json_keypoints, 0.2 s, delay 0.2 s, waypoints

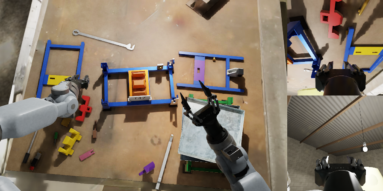R 449 -61 383, 62 56 56, 61 -78 10, 66. L 594 358 56, 65 2 -76, -3 100 -1, 36. Camera 156 56 1149, 32 3 -95, 8 -100 0
{"right": {"points": [375.2, -128.3, 316.7, 422.8, -27.8, 379.0, 475.5, -95.0, 388.0]}, "left": {"points": [516.0, 356.6, 147.4, 593.0, 386.5, 55.9, 594.7, 330.4, 56.2]}}

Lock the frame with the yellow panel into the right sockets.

{"right": {"points": [374.8, -128.7, 316.8, 422.6, -28.3, 379.0, 475.4, -95.6, 387.8]}, "left": {"points": [519.5, 393.0, 133.0, 602.1, 423.2, 46.7, 603.4, 366.7, 46.6]}}
